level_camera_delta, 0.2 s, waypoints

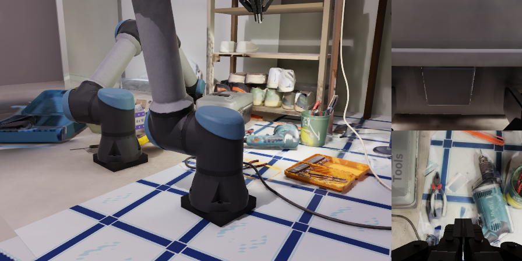R 227 -81 1263, 23 87 44, 89 0 -46, 1. L 99 360 1748, 76 53 -37, -43 0 -90, 85. Camera 414, 0 26 97, 100 0 0

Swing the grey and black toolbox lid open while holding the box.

R500500500500500500499 L505500499500502500500
